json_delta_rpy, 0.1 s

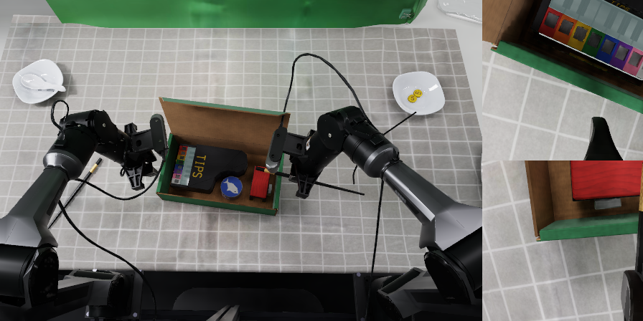R 234 -98 114, -9 23 -97, 97 -22 -14, 6. L 260 219 93, 2 -25 -97, -97 -23 4, 27. Camera 2 2 856, 34 2 -94, 2 -100 -2

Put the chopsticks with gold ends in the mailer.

{"right": {"position": {"x": -0.2, "y": 9.9, "z": 0.8}, "rotation": {"roll": -0.1, "pitch": -0.7, "yaw": 1.3}, "grip": 0.00}, "left": {"position": {"x": 0.1, "y": 8.5, "z": -1.0}, "rotation": {"roll": 0.2, "pitch": -0.1, "yaw": 1.7}, "grip": 0.26}}
